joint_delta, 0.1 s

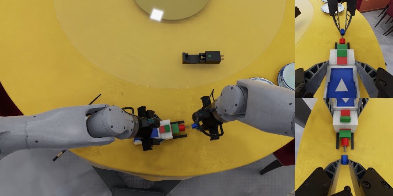R joints 9 -46 -61 -91 42 -2 32, 342 -201 40, -8 33 -94, 97 23 -1, 16. L joints 38 -54 7 -100 -50 28 -4, 314 -77 37, 15 -63 -76, -97 -23 0, 62. Camera 130 -48 940, 31 3 -95, 8 -100 0

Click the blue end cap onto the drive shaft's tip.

R495495503498502505494484 L500500500500500500500488
